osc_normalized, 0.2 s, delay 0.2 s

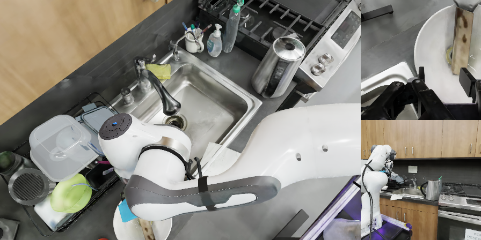R 489 431 254, -31 8 -95, 33 94 -3, 51. Camera 371 430 977, 34 -29 -89, -64 -77 1

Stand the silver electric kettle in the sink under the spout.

[0.016, -0.155, 0.036, -0.022, -0.019, -0.049, -0.17]
